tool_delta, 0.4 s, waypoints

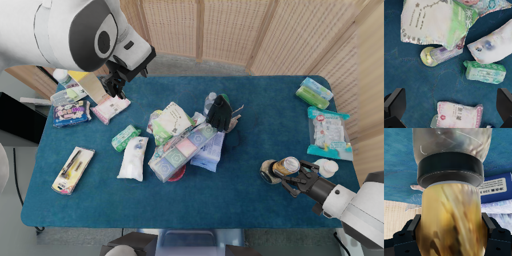R 324 704 122, -58 50 64, -74 0 -67, 50. L -172 480 321, 0 100 0, -59 -1 -81, 85. Camera 848, -1 93 36, 100 1 0

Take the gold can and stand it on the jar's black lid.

R503499503501500500528 L500500500500500500500
